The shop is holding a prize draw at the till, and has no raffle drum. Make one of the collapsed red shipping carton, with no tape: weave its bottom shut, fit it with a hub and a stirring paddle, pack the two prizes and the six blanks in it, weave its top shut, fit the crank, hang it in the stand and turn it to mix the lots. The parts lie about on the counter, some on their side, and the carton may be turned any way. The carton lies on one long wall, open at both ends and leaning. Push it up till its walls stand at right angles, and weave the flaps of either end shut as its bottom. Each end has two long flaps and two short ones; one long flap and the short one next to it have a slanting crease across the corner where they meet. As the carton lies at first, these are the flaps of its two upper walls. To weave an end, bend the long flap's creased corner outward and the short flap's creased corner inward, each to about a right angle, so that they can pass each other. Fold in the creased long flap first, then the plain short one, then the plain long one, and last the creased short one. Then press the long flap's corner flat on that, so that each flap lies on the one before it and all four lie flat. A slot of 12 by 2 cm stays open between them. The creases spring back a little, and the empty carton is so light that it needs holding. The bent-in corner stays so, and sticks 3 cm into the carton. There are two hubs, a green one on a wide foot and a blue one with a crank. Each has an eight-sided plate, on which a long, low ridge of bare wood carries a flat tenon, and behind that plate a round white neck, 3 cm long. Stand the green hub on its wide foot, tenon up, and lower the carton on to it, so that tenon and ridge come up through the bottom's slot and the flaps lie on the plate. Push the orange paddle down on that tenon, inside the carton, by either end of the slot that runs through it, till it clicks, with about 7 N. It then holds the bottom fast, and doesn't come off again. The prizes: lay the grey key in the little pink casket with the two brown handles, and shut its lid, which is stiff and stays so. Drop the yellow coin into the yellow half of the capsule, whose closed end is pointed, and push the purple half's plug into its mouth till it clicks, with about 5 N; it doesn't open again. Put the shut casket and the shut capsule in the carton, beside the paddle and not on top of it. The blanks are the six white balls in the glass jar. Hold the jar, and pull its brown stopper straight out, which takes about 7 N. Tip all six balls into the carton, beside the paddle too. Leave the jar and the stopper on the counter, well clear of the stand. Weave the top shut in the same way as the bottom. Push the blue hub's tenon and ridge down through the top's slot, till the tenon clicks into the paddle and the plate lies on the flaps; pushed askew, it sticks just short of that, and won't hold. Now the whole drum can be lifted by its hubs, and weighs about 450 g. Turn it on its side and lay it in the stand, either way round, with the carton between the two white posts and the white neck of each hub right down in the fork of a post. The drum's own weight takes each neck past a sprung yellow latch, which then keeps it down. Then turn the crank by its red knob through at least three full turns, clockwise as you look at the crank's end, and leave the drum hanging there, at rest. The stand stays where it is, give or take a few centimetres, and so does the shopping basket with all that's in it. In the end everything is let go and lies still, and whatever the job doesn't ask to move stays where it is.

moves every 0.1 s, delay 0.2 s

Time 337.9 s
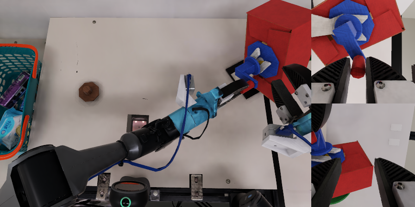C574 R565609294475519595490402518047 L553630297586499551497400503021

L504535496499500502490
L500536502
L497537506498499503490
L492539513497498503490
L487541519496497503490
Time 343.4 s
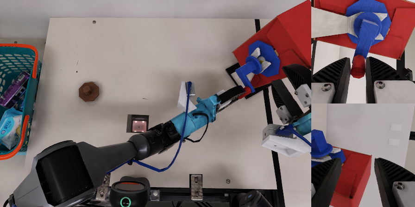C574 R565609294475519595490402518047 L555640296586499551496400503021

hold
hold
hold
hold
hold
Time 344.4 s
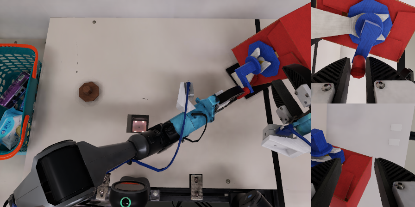C574 R565609294475519595490402518047 L554641296586499551496400504021

L493530513497498503490
L489531519497497503490
L485529525497496503490
L482521531497495502490
L479515536498494500490
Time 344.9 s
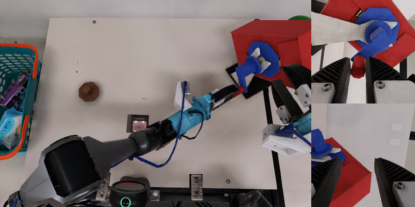C574 R565609294475519595490402518047 L553647300585499552497400504020

L479504536499495499490
L479495536500496497490
L481485535502497496490
L482476534503497494490
L486471528503498495490
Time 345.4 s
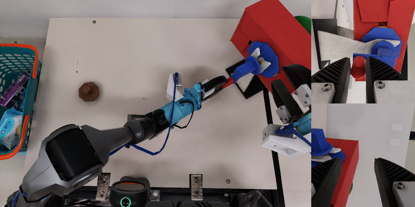C574 R565609294475519595490402518047 L547650308585500553497400505020

L490467522504500495490
L493466518503501497490
L495465515503501498490
L496462513503500497490
L497458511503500497490
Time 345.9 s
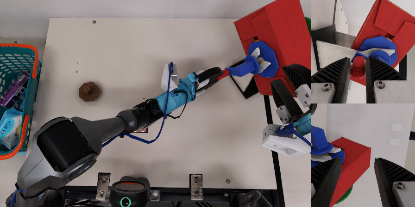C574 R565609294475519595490402518047 L544648313586501551498400505020

L498451509504500495490
L500443507505500494490
L503435501506500492490
L506429495507501491490
L510424488508502490490
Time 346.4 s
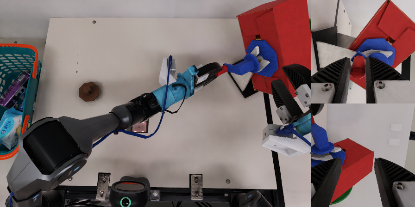C574 R565609294475519595490402518047 L543645315586506550503400508020

L516423479509504489490
L517432478509504488490
L523440469509506489490
L527445462508507491490
L530456457507507494490
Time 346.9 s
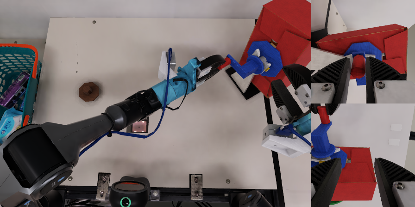C574 R565609294475519595490402518047 L542635315585505552502400507020

L531468455506506496490
L529485457504505499490
L524502463501503502490
L516517476498500504490
L508524489496497505490
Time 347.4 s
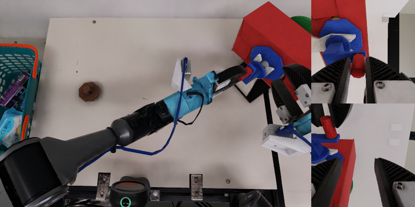C574 R565609294475519595490402518047 L552625301589498546498400501020

L502521499496495502490
L499519504497494500490
L497517506497494499490
L497516508498494498490
L496517509498494498490
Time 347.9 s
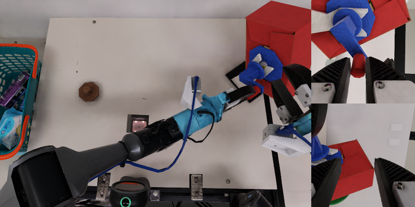C574 R565609294475519595490402518047 L557631292589501545500400502020

L495515511499495498490
L494513512499495498490
L494508512500496499490
L494506513500496498490
L494505513500496498490
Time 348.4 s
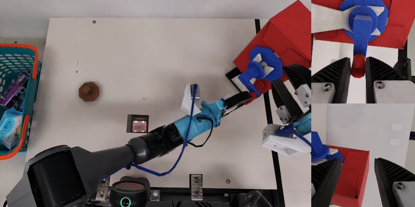C574 R565609294475519595490402518047 L557638291588501547499400504020

L494506514500496497490
L494506514500496498490
L494504514500496498490
L494501513500496498490
L494498512500496498490
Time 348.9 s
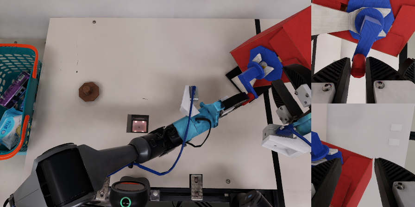C574 R565609294475519595490402518047 L557641292588500547498400503020

L494497512500496498490
L494497512500496499490
L494497512500496499490
L494497511500497499490
L495497511499497499490
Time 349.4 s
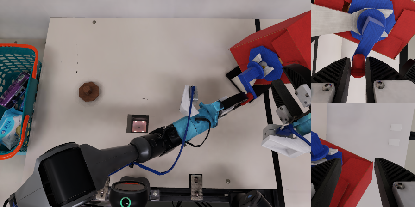C574 R565609294475519595490402518047 L557642292588500547498400503020

L495497510499497498490
L495497510499497498490
L496496509
L497494507
L498493505
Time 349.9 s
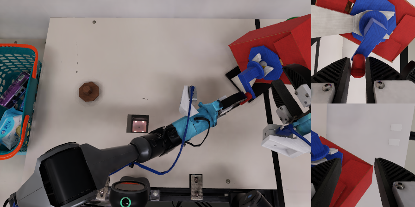C574 R565609294475519595490402518047 L556643293587500549499400503020

L499493504
L499493503
L500493502
L500493501
L501493501
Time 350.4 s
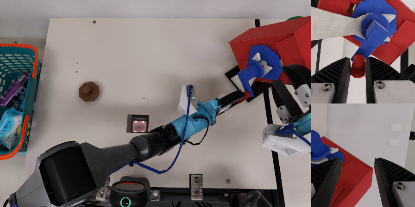C574 R565609294475519595490402518047 L556643294587501550499400504020

L501493500
L501494500
L497507507500499500490
L492520513498498502490
L490529517497497503490
L485528523497496502490
L483526525498496501490
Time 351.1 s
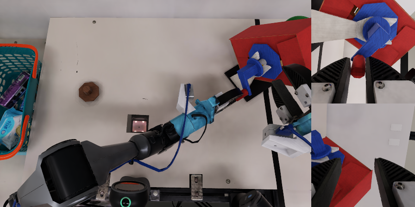C574 R565609294475519595490402518047 L554645297586501552498400505020

L483515524500497499490
L484503521502499498490
L488489516503502497490
L491479510504504496490
L498476500504507497490
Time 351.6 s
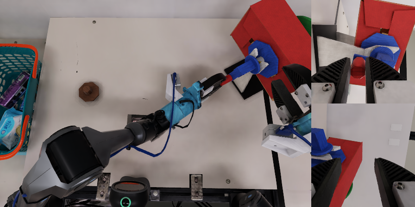C574 R565609294475519595490402518047 L546649311581500559495400506020

L503474493504509498490
L508477487503510501490
L511480483502510503490
L513475481502509503490
L515470479503509502490
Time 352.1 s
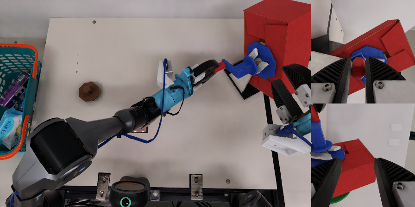C574 R565609294475519595490402518047 L540643317582497557494400504020

L518465474503509501490
L521463469504509500490
L526463462504509500490
L530464456504510500490
L534472450504510501490
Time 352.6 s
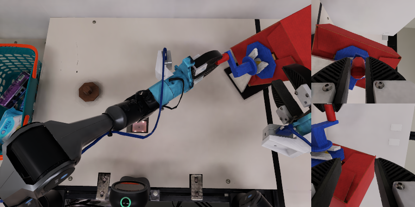C574 R565609294475519595490402518047 L540631317583496555494400503020

L535480447503510503490
L534494448502508505490
L533505449501507506490
L532516451500506507490
L532525451499506508490
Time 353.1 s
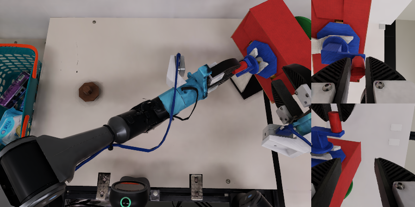C574 R565609294475519595490402518047 L548624306586497551495400502020

L528529457499505507490
L524531463499504506490
L521530468500504504490
L519528471501504502490
L517533473501504503490
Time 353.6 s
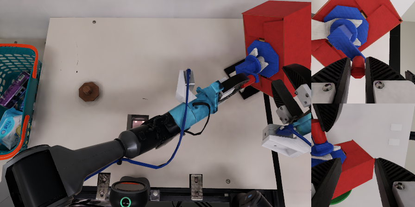C574 R565609294475519595490402518047 L553628299585500553496400505020

L516539473501505504490
L513549478500505506490
L510557483499505507490
L505561490497504509490
L498564500496503509490
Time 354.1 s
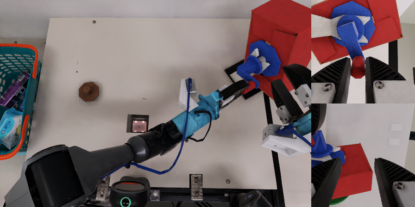C574 R565609294475519595490402518047 L555633297584495555492400503020

L490558512496501509490
L483551522496499507490
L479533526497498504490
L480515526499498501490
L483497520502501499490
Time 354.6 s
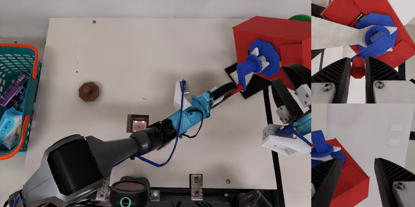C574 R565609294475519595490402518047 L551647303583499556495400505020

L488484513504503497490
L497479501505507498490
L502476493504509499490
L507478487503510501490
L510480483502511502490
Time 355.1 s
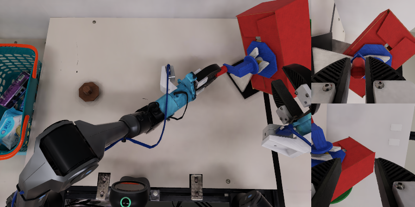C574 R565609294475519595490402518047 L542646316581497559493400504019

L513478481502510503490
L514476479502510503490
L516474477502509503490
L518472474502508503490
L518479474502507502490
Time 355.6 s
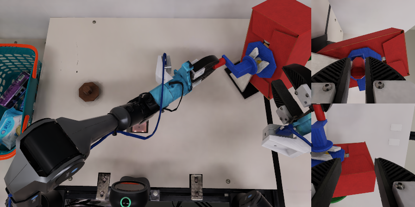C574 R565609294475519595490402518047 L540639319583499556495400505019

L517486475502507501490
L517494476502507502490
L516498477502507502490
L516499478502507502490
L516499478502507502490
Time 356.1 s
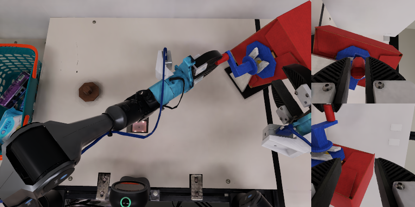C574 R565609294475519595490402518047 L540633318583499556495400505019

L515499479502506502490
L514501480501506502490
L513504483501505502490
L510508487500504503490
L507513491499503503490
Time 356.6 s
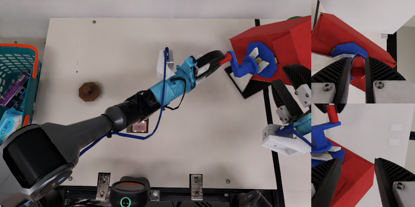C574 R565609294475519595490402518047 L541630316584496554494400503019

L504517495498502504490
L503519497498501504490
L502518498498500504490
L501519498498500504490
L501519499498500504490
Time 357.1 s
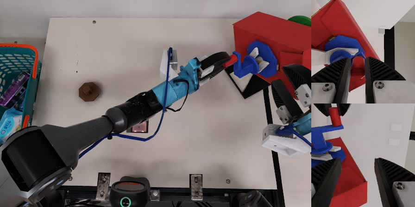C574 R565609294475519595490402518047 L543627314586494551493400501019

L501519499498500504490
L501519499498500504490
L501519500498500504490
L501519500498500505490
L500520500497500505490
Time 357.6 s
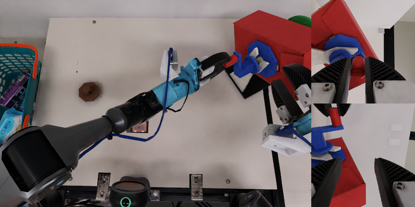C574 R565609294475519595490402518047 L543627313586494551492400501019

L500520500497500505490
L500520501497499505490
L498522503497498505490
L498521504497498505490
L498521504497498505490
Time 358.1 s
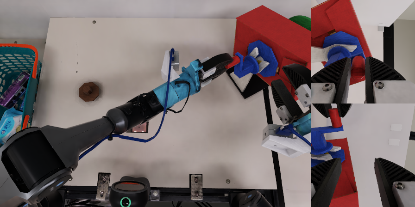C574 R565609294475519595490402518047 L544626312586493550492400500019

L497521505497498505490
L497522505497498505490
L497522505497498505490
L496515505497498505490
L496509506497498505490
L496510506497498505534
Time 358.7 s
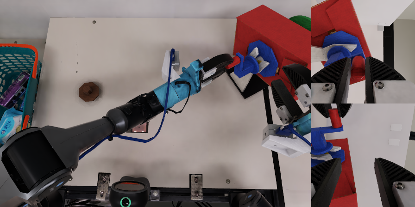C574 R565609294475519595490402518047 L544626312586493550492400500019

L495511507496498504534
L494511509497497503527
L491506512497496501508
L489504515498496500500
L488503515498496500500
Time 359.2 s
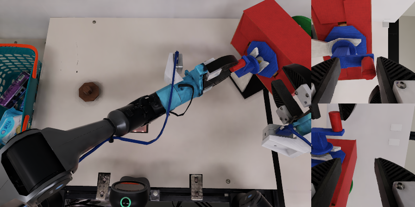C574 R565609294475519595490402518047 L546628309588498548497400501052

L490501513498496499500
L479501503499497499500
L469500492
L472497489
L473489486502499497500
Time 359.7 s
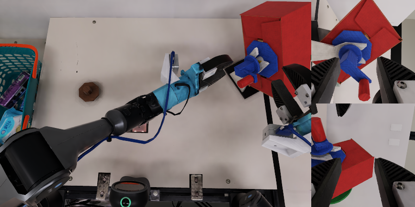C574 R565609294475519595490402518047 L542632311587501550499400504052

L474486485503500497500
L473487485503500497500
L482488490503500497500
L485488492503500497500
L487488492503500497500
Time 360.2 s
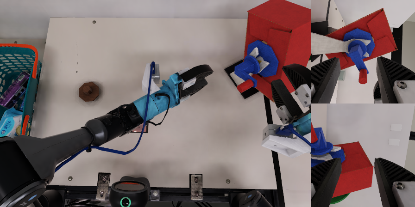C574 R565609294475519595490402518047 L531633305586503551500400507052

L487488491504501497500
L489489492504501498500
L490489493504501498500
L492489494503501498500
L492489494503501498500
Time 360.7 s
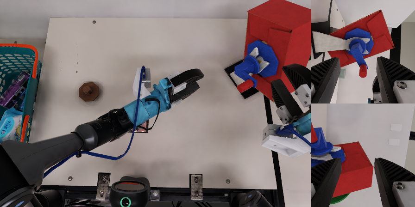C574 R565609294475519595490402518047 L526633302586503551499400506052

L492489494503501498500
L493489494503500497500
L496489496503500497500
L498489498503500497500
L499489499503500497500
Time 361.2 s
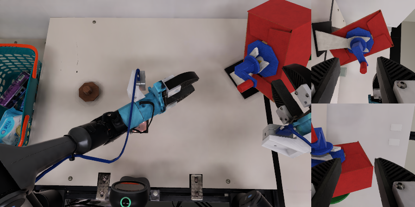C574 R565609294475519595490402518047 L523633301586503551500400506052

L499489500503500497500
L498489500503500497500
L499491500
L499494500
L500498500
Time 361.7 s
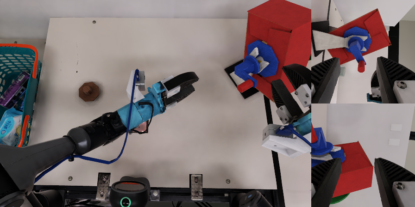C574 R565609294475519595490402518047 L522631300586500551498400504052

hold
hold
hold
hold
hold
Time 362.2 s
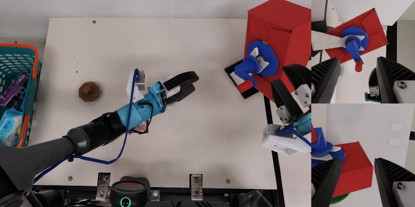C574 R565609294475519595490402518047 L522630300586499550497400503052

hold
hold
hold
hold
hold
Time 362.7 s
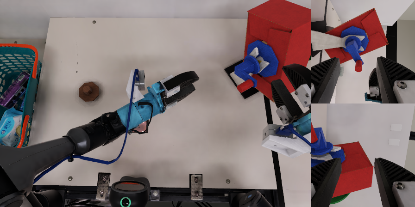C574 R565609294475519595490402518047 L522630300586499550497400503052

hold
hold
hold
hold
hold
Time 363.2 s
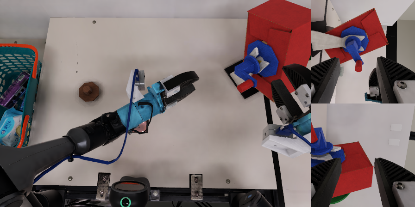C574 R565609294475519595490402518047 L522630300586499550497400503052

done
